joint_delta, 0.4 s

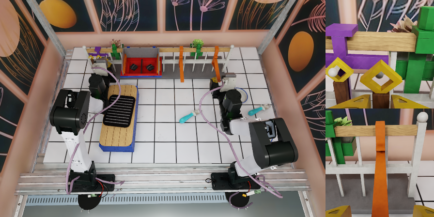R joints 9 86 25 56 10 1, 410 -268 165, 99 -1 -10, -1 -100 0, 48. L joints -6 116 49 67 -5 -2, 525 266 147, 100 -1 0, -1 -100 3, 11. Camera -164 1 945, 48 0 -88, -1 -100 0

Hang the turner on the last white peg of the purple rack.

R500500500500500500501 L508508518472517500489
